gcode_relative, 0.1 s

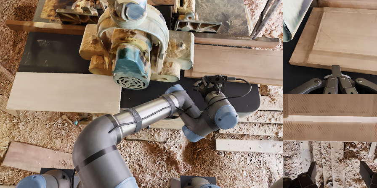R 587 -830 17, 0 11 -99, 100 -4 -1, 71. L 505 -339 18, 77 5 -64, 7 -100 0, 0. Camera 103 -94 878, 35 4 -94, 5 -100 -3

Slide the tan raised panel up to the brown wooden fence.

T1 G91 G1 X-1.1 Y2.2 Z-2.5 A0.0 B0.0 C0.0 S70.3
T2 G91 G1 X1.4 Y0.0 Z0.1
